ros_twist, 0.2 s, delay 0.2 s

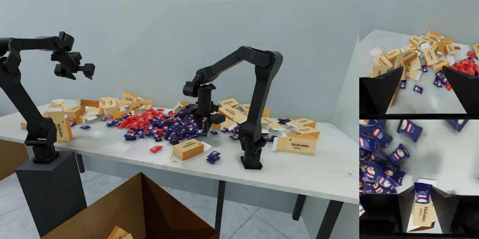R 161 -231 70, 0 -3 -100, -69 -72 2, 27. L 350 399 271, 74 -1 -67, 0 -100 2, 86. Camera -599 -159 405, 94 4 -35, 5 -100 0

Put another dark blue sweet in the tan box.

right_twist: {linear: {x: 0.006, y: 0.009, z: -0.058}, angular: {x: 0.03, y: -0.02, z: 0.11}}
right_gripper: {position: 0.022}
left_twist: {linear: {x: 0.000, y: 0.000, z: 0.000}, angular: {x: 0.00, y: 0.00, z: 0.00}}
left_gripper: {position: 0.086}
